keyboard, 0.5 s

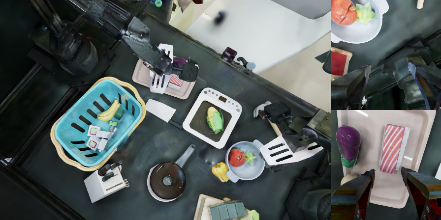R -5 711 325, 14 97 21, -20 23 -95, 39. L 314 594 23, 19 95 -23, 93 -11 34, 60. Camera 757, 0 96 27, 100 0 0

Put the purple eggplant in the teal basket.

R> a1 r15 w1 z2
